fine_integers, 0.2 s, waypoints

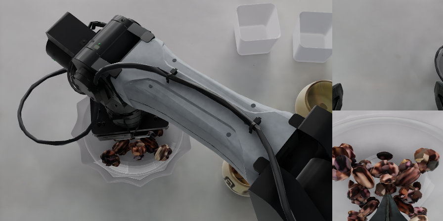R 283 61 43, -3 -3 -100, 11 -99 3, 0. L 273 328 306, 46 1 -89, 1 -100 -1, 98. Camera 63 11 772, 32 0 -95, 1 -100 0
28251,6072,4298,31102,1686,-423,0,27290,32830,30624,-30458,-70,-7370,9820

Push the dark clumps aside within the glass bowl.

28073,6216,3722,31134,1743,-326,0,27289,32828,30627,-30458,-68,-7373,9820
